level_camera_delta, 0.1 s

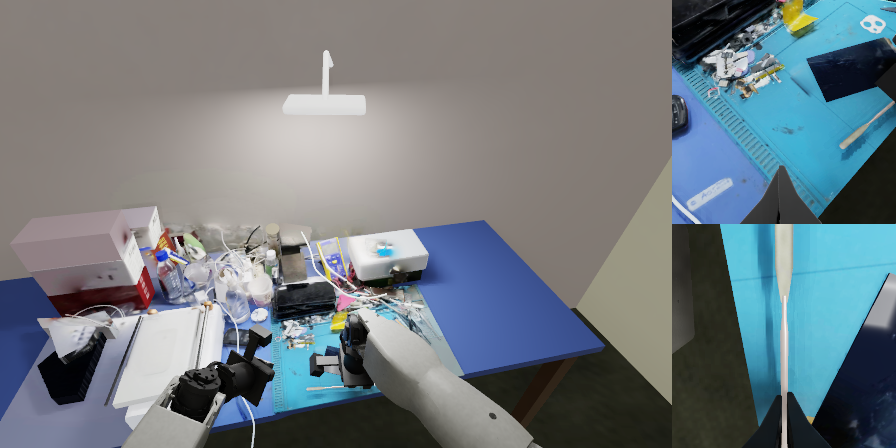R 32 783 421, -10 100 -1, -9 0 100, 3. L -153 695 411, 40 68 62, 84 -1 -54, 0. Base. Camera 807, 0 59 81, 100 1 0

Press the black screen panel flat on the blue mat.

R501502501500500500497 L498500498500500500500 B500500500
